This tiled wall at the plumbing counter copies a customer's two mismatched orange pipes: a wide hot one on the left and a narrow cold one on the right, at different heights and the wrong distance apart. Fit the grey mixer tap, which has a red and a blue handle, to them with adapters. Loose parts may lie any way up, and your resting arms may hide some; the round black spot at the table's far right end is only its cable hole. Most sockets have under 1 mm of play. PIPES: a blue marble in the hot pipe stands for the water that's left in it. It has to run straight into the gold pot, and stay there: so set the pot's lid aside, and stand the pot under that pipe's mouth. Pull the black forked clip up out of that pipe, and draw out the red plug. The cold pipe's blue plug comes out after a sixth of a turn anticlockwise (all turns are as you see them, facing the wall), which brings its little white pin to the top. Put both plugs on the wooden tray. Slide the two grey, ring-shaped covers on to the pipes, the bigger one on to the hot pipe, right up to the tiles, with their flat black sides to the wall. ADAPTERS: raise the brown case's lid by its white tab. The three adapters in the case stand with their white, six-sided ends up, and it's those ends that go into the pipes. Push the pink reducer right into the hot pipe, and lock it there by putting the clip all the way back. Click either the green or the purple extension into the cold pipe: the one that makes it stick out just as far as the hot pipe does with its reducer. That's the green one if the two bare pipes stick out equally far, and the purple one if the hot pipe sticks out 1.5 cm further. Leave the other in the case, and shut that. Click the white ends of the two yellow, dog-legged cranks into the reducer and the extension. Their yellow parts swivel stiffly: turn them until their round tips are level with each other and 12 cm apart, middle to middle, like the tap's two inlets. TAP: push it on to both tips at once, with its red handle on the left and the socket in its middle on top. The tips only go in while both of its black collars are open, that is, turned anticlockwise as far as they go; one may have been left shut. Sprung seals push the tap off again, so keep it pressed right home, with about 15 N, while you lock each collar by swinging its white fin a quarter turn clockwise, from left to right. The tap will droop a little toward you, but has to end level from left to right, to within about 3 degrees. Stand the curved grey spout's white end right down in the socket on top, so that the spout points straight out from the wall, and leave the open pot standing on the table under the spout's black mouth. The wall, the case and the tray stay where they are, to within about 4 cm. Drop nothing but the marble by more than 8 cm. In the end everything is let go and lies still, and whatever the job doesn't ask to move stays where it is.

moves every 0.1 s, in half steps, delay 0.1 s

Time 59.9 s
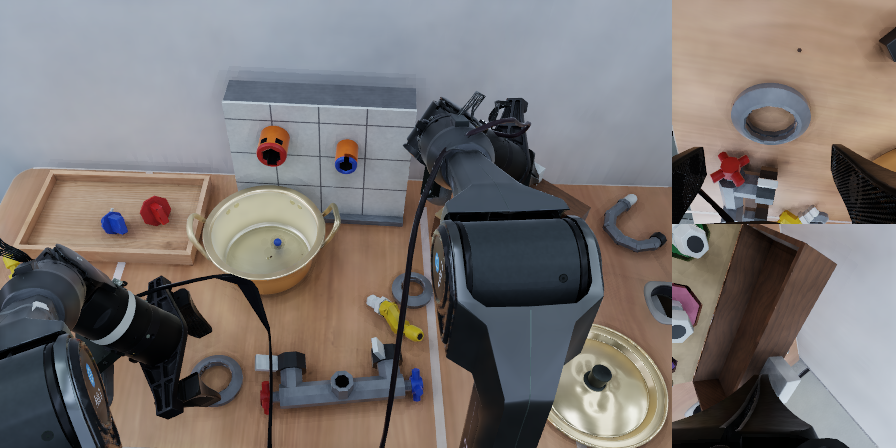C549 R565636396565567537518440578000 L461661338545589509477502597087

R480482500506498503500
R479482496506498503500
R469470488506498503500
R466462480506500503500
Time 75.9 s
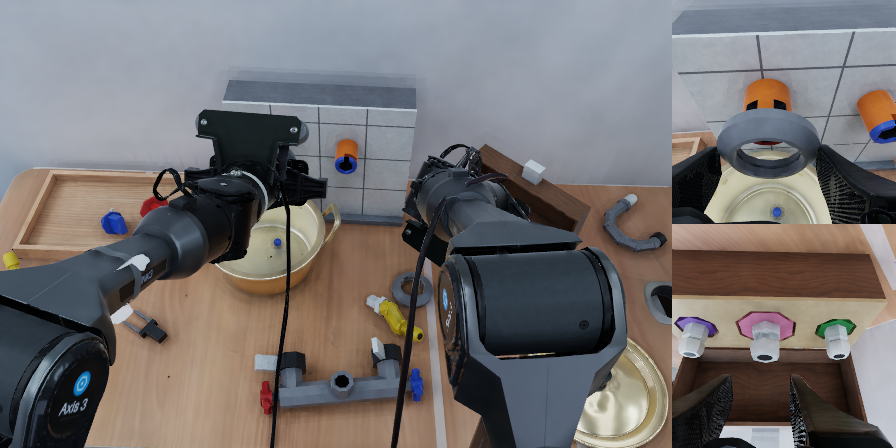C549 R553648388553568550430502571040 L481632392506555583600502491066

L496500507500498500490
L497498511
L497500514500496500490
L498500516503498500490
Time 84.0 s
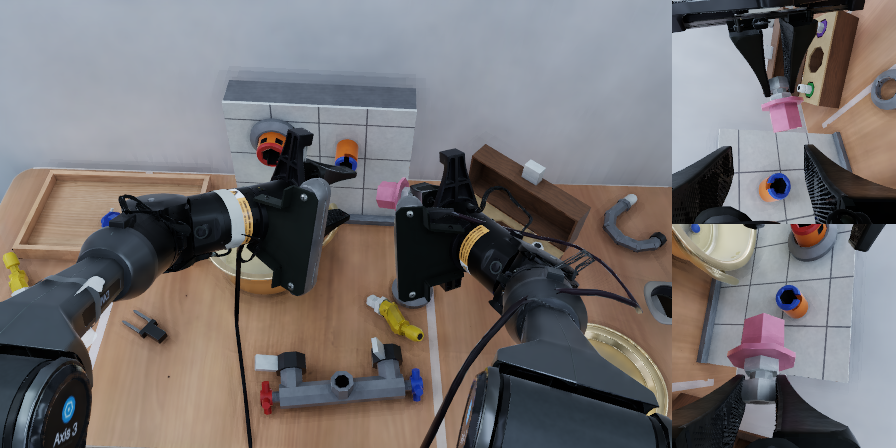C549 R522626378462536585500408539021 L503625370575535556487591461050

R466488483497492534490
R487502490497496514490
R493504493498498510490
R494504494497498508490
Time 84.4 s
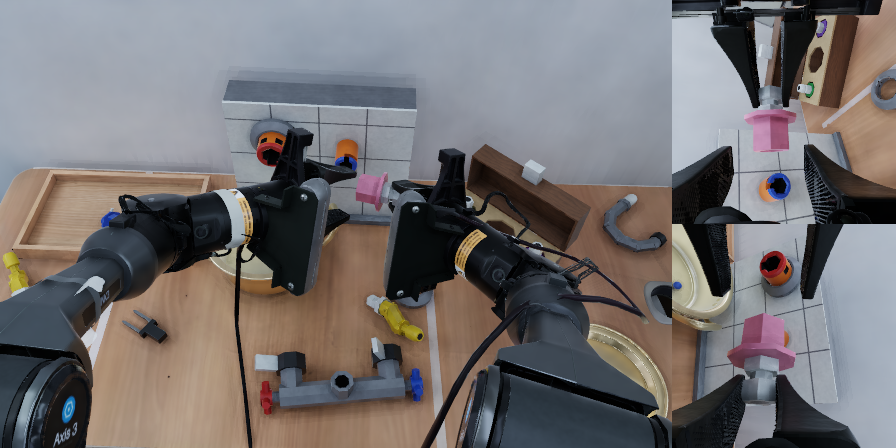C549 R519624377455532584509409540021 L503625370575535556487591461050

R493506493497498508490
R496506496499500507490
R497506497
hold
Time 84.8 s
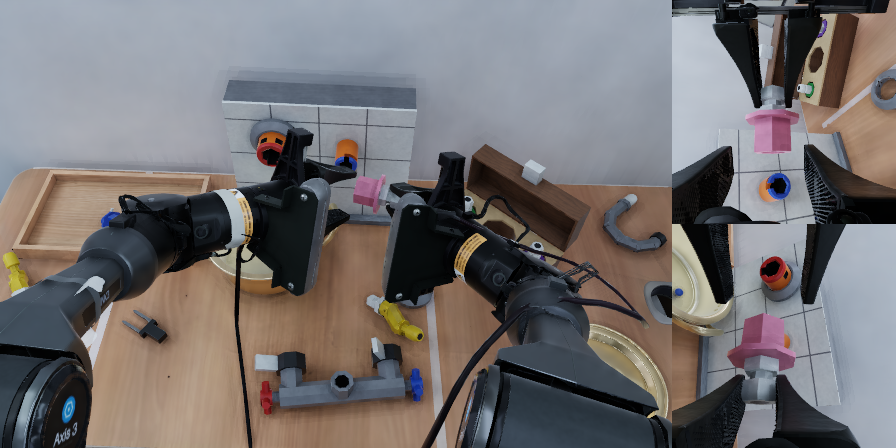C549 R518624376454531583511409540021 L503625370575535556487591461050

hold
hold
hold
hold
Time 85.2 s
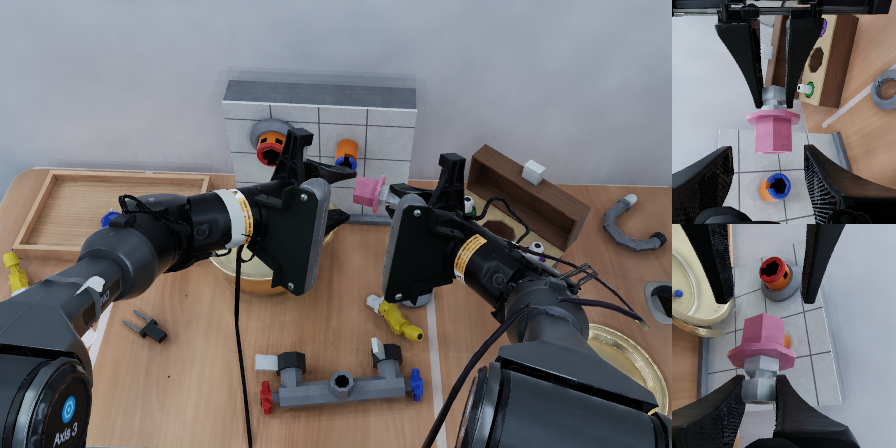C549 R518624376454531583512409540021 L503625370575535556487591461050

hold
L511508509500502500500
L520512514
L522516520501504501500
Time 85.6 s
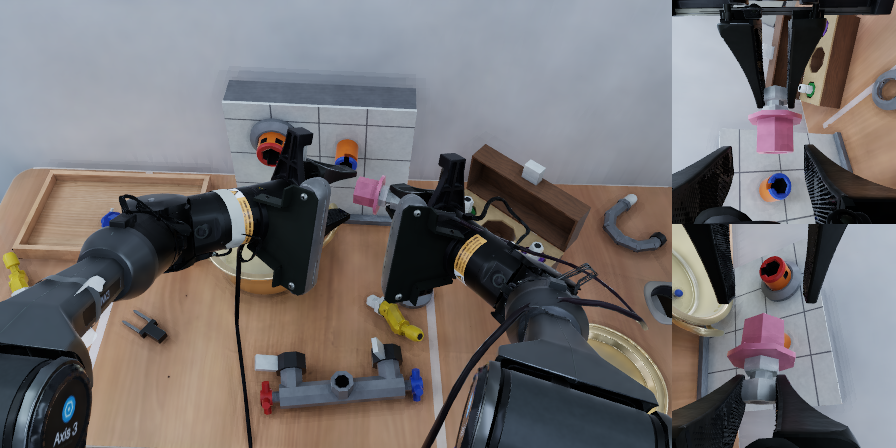C549 R518624376454531583512409540021 L504626370576534556488591461050

L521518521
L514514520
L511514517
L513512516
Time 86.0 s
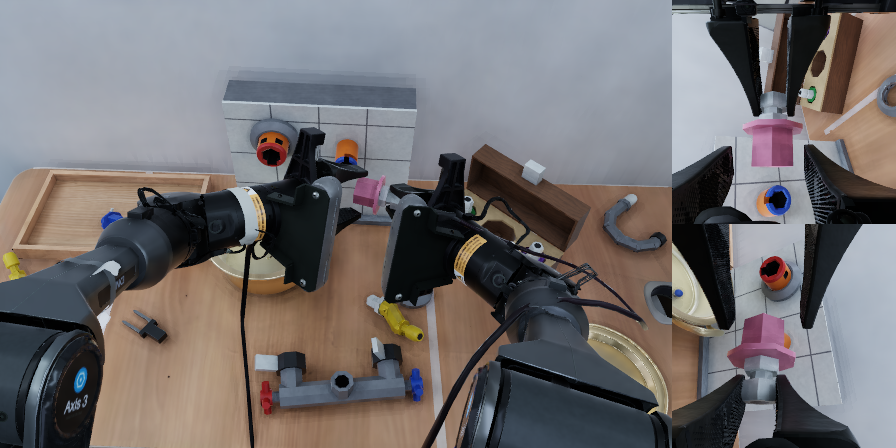C549 R518624376454531583512409540021 L507627372577534555488591461050

L514512517
L514514517
L514514517
L508512514
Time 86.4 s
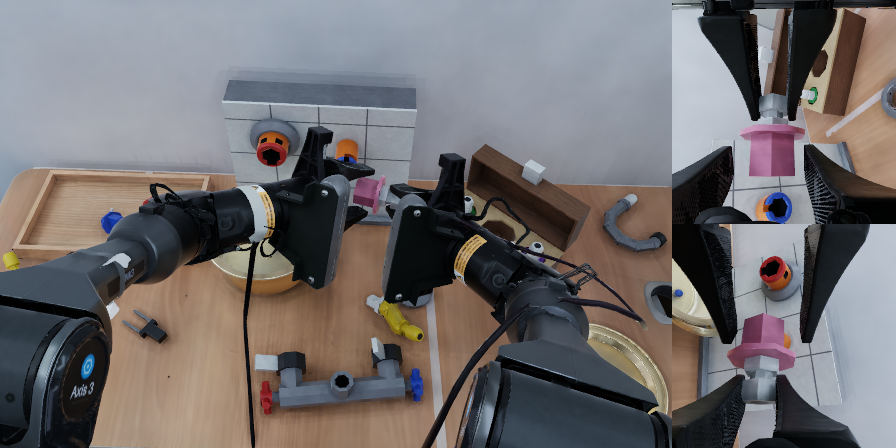C549 R518624376454531583512409540021 L509628374577534555488591461050

L504508510
L503508509503500503460
L501508507503500503460
L501508507501502504465
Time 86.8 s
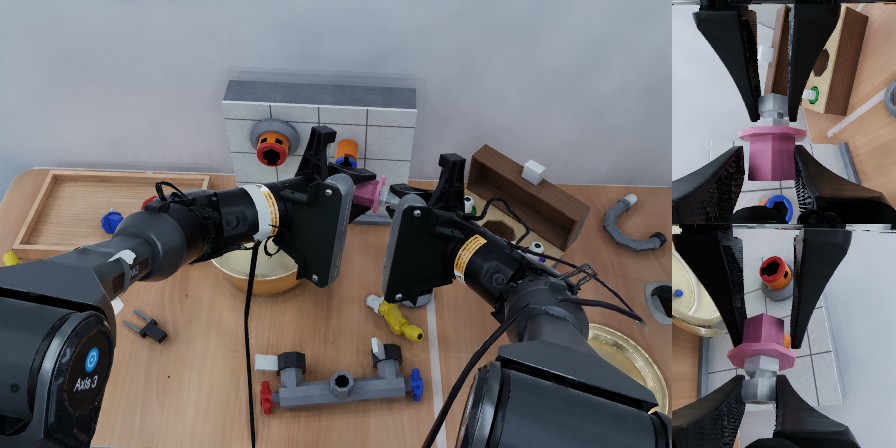C549 R519624376454530583512409540021 L510628374576533555488592462028

L501506507501500504472
L501506507500500503472
L500504506501500504472
L499504504
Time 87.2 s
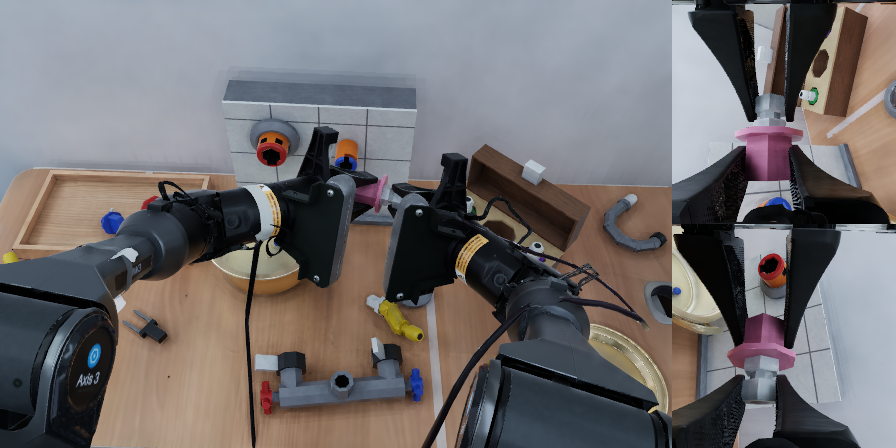C549 R519624376454530584512409540021 L510629374577534555487591462028

L496504504
R496500499 L496504504
L497502503
hold
R496498499
R496498499
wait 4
R499498499500498500515
R499498499500498500515
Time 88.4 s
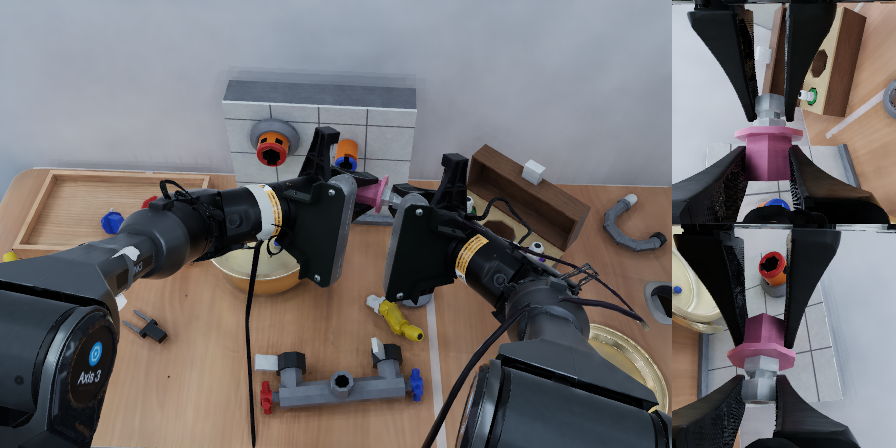C549 R519625376455531584513409541023 L510629375577534554486591462028

R499498499500498500512
R507496504 L506498492496502493490
R510498504 L507496490496504493490
R508498506 L507496490496504493490
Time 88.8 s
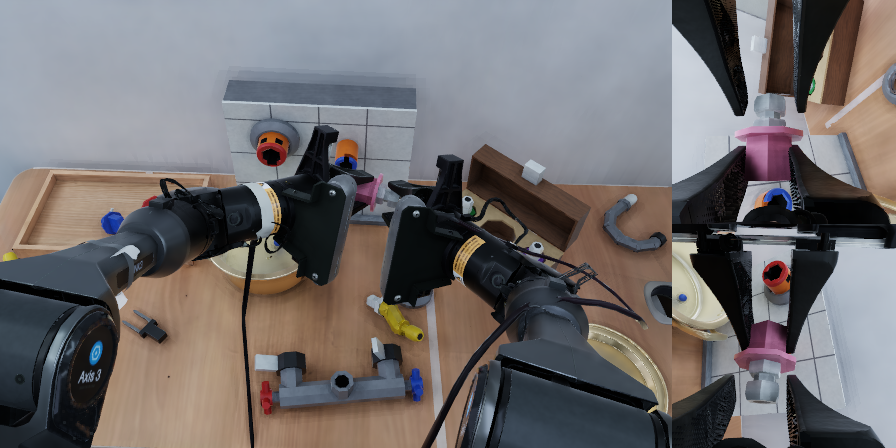C549 R518625375452531582512410541035 L509630376575536556484592463028

R507498504 L507498493497502494490
R507498504 L504500496
R507498504
R514494489
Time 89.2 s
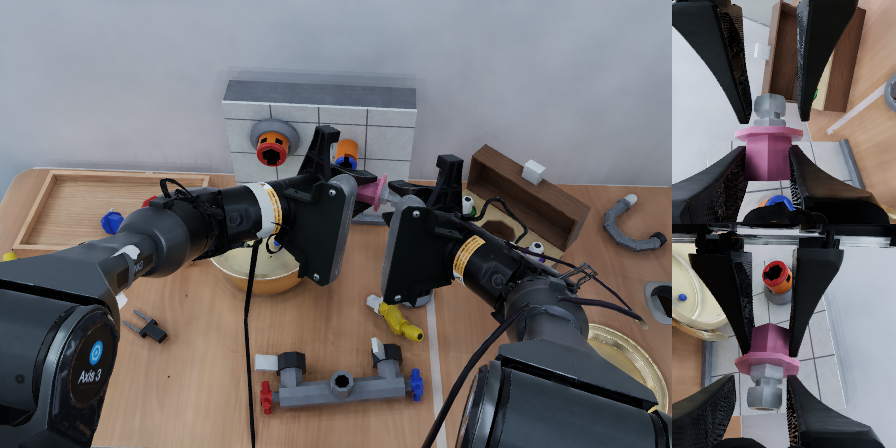C549 R518625375452531582512410541035 L510629375576535555485592463028

R521490473
R523486461 L479498510487476490490
R517490452 L456492521475450480490
R507500465 L436492523466432474490
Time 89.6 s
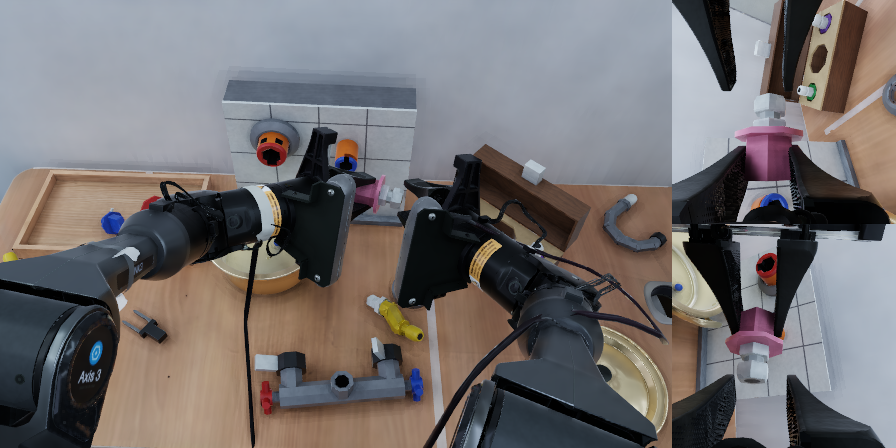C549 R523621371455530584511409539035 L508630376572535560494589455028

R497506477494498503500 L429490522464426471490
R494508489 L426498513462426470490
R494508491 L426504508462428470490
R496510493 L428510506459430470490
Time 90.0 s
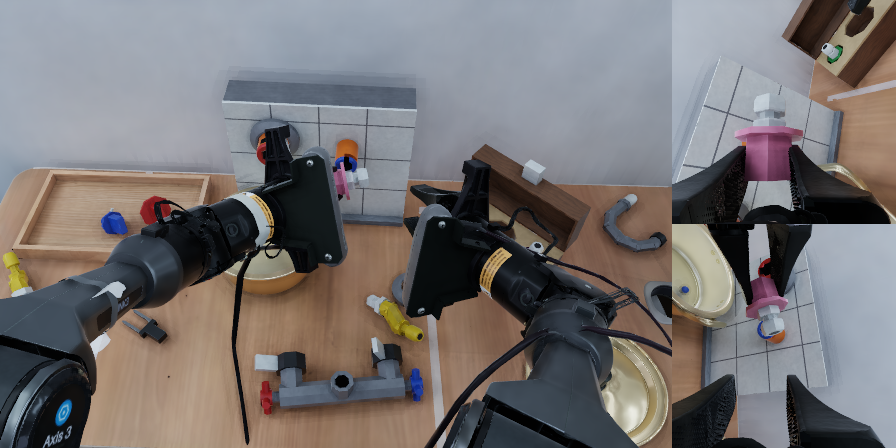C549 R523620369454530584511409539035 L498630379548540578529576442028

R496510493 L431512506458430471490
R496508496 L438514502456430470490
R497504497 L443510497456432470490
L451502498458432466490
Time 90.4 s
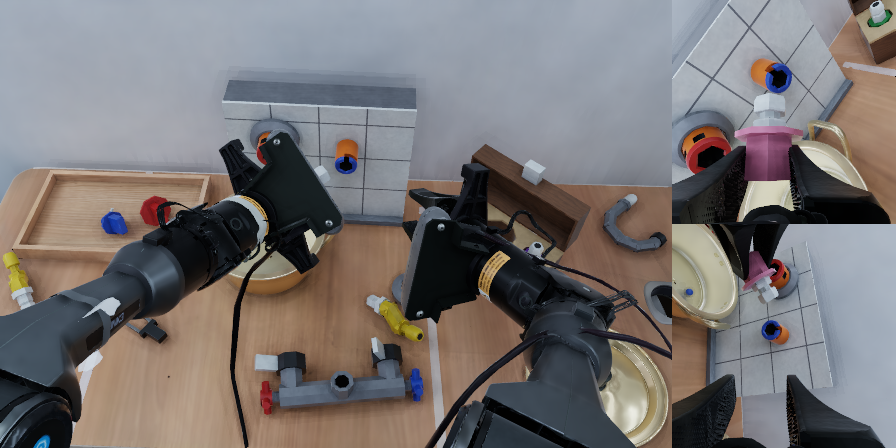C549 R523621369454531583512409541035 L488634380524556580563553444028

L455496500462432464490
L463492500462434461490
L467494498461434463490
L477500491457436461490
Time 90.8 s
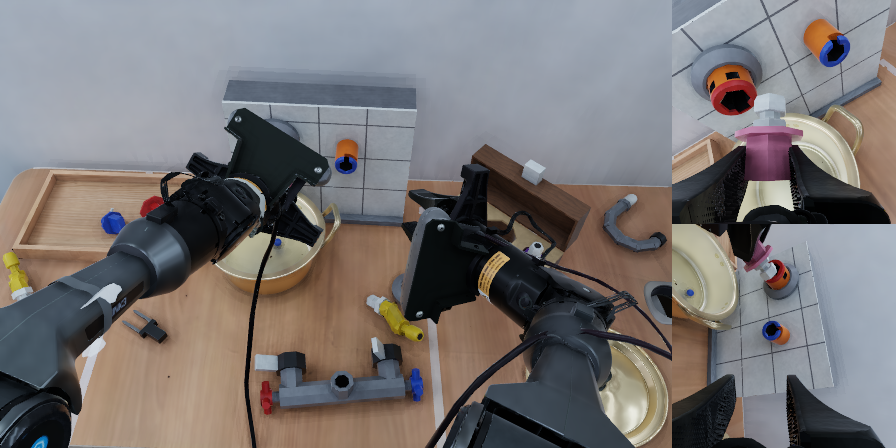C549 R523622369454531583512410541035 L482632381507569572590526466029

L485502484455436460490
L491500503465454470490
L497498525476468481490
L497496525487484493490
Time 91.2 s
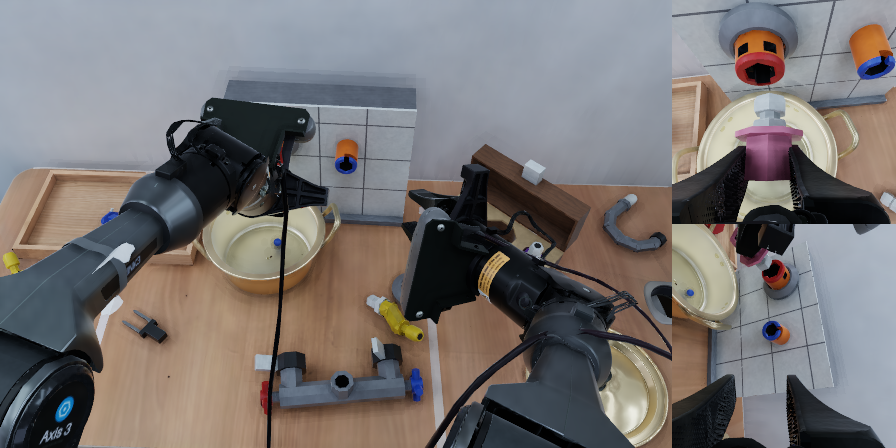C549 R523622369454531583512410541035 L481632382503582558599503490029

L494496514496494499490
L493494504
L493494501
L493494501
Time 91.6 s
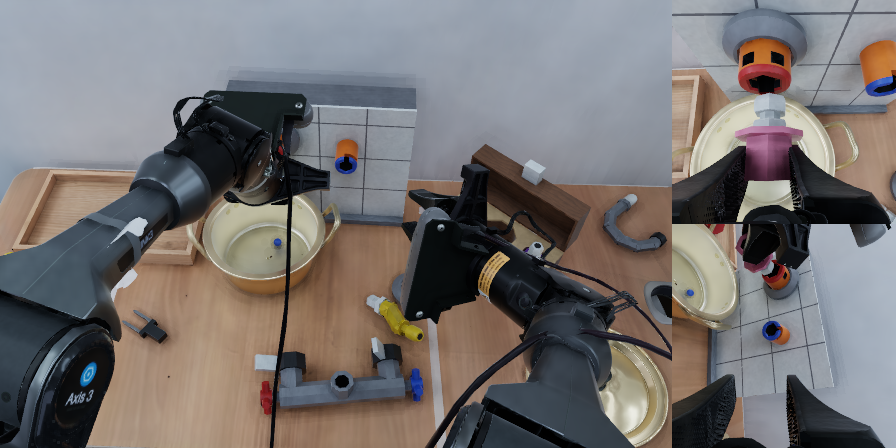C549 R523622369454531583512410541035 L481633384502583556600502493029

L493494501
L496494501
L497496500
L497496500
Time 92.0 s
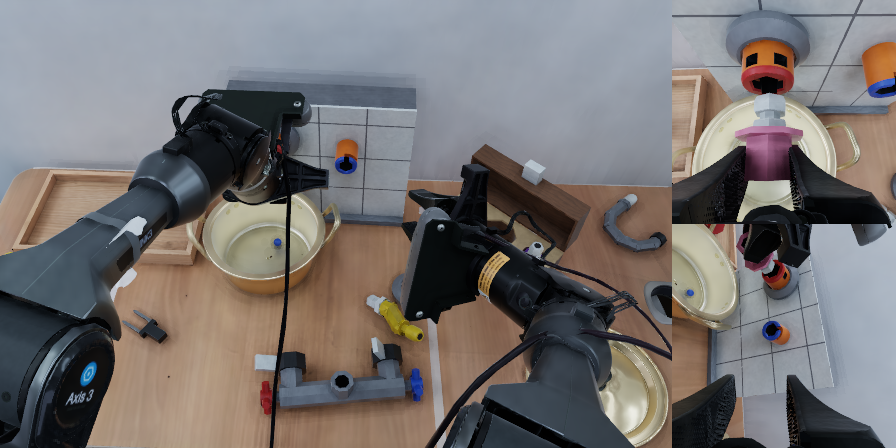C549 R523622369454531583512410541035 L481632384502583556600502494029

hold
hold
hold
hold
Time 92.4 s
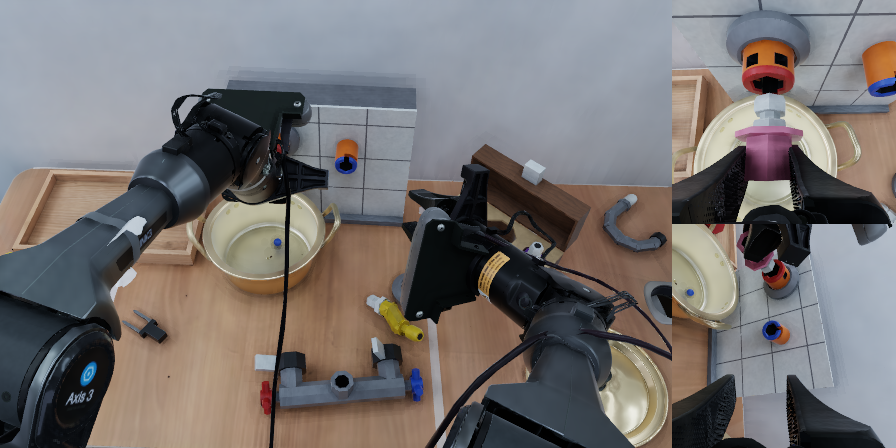C549 R523622369454531583512410541035 L481632384502583556600502493029

L500498503
L499496504
L499496504
L499498504
L500500511
L500502517
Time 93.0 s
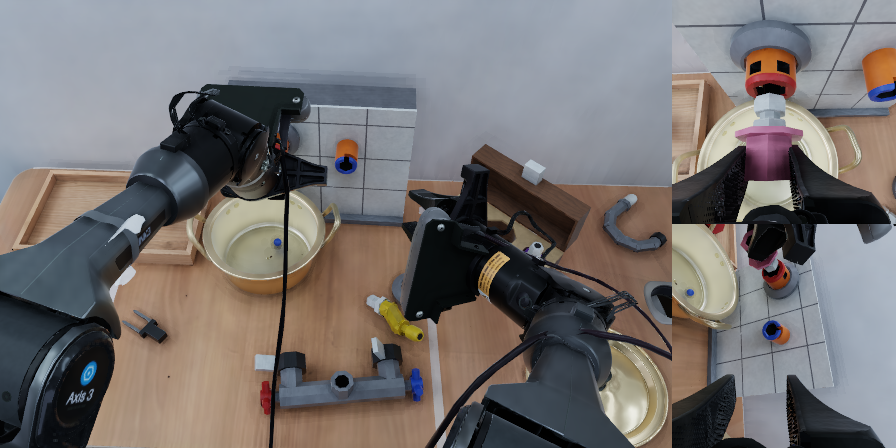C549 R523622369454531583512410541035 L480631385502582557600503493029

L501504521
L504506521
L505506517
L504506524
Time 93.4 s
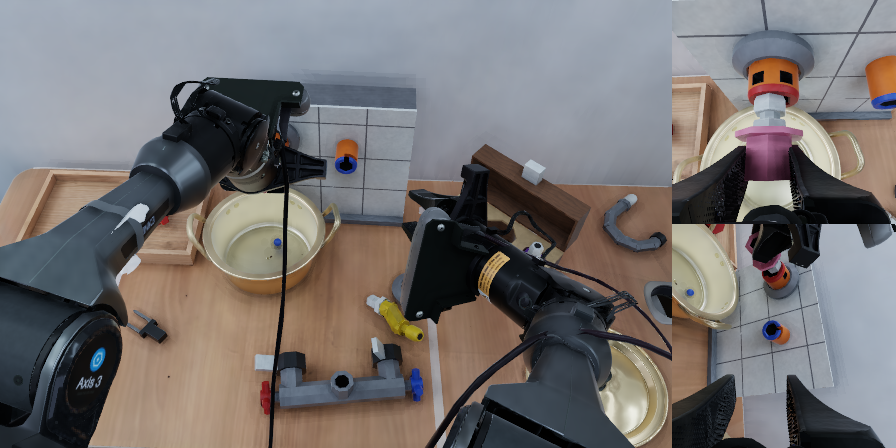C549 R523622369454531583512410541035 L480631386501583555600503493029

L505506531
L507504538
L508504545
L508502551509502497490
